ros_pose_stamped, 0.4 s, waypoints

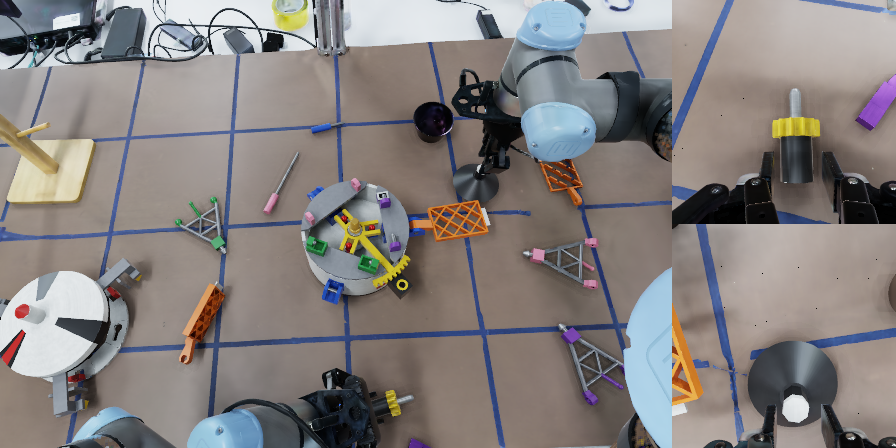R 619 -282 91, 0 0 -100, 99 -14 0, 35. L 192 -35 49, 14 -56 -82, -97 -23 -1, 37. Camera 171 -8 803, 42 2 -91, -4 -100 -4
right_pose: {position: {x: 0.6187, y: -0.2824, z: 0.0909}, orientation: {x: 0.755, y: 0.655, z: 0.000, w: 0.000}}
right_gripper: {position: 0.0346}
left_pose: {position: {x: 0.1922, y: -0.0348, z: 0.0488}, orientation: {x: 0.749, y: -0.591, z: 0.237, w: 0.184}}
left_gripper: {position: 0.0372}

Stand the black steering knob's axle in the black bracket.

right_pose: {position: {x: 0.6179, y: -0.2823, z: 0.0834}, orientation: {x: 0.755, y: 0.656, z: -0.001, w: -0.001}}
right_gripper: {position: 0.0354}
left_pose: {position: {x: 0.1922, y: -0.0347, z: 0.0489}, orientation: {x: 0.749, y: -0.590, z: 0.237, w: 0.184}}
